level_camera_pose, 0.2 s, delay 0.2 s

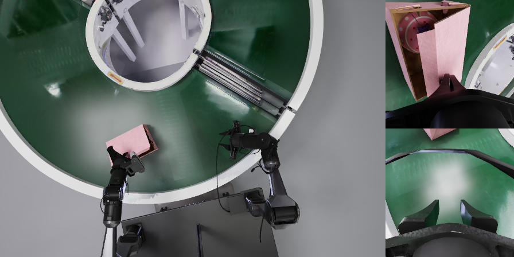R 136 1063 -4, -67 74 5, 9 1 100, 37. L -277 1014 -72, 0 78 62, -39 -57 72, 0. Camera 1189, 1 100 4, 100 -1 0
R534766249433574505509501600037 L431753232500578562461443572000

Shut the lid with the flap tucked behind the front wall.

R534766249433574505509501600038 L432760230501583556460449576000
